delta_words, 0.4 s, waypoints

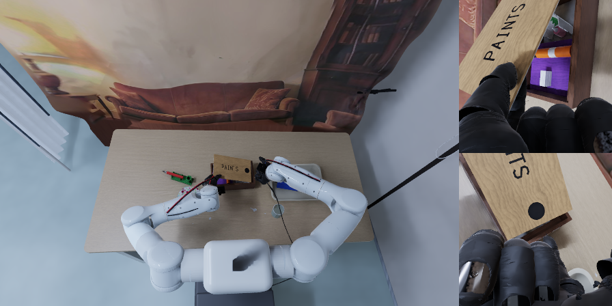R 135 1217 616, -36 30 88, 3 -94 33, 72, tips -18 -106 197, -13 -195 202, -6 -135 119, 4 -134 105, 26 -135 103. L -62 1229 577, 43 5 90, -43 89 15, 1, tips 27 145 184, 23 158 178, -2 143 106, 14 142 90, 39 133 86. Camera 1410, 0 87 50, 100 0 0

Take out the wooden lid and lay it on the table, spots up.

R right 4 down 5 near 60 tipaway 2 ccw 8 tipleft 15 close 14t507494499i506508498m500500500 L right 11 up 8 near 17 tipaway 13 cw 11 tipleft 6 close 1t499501500i500500500
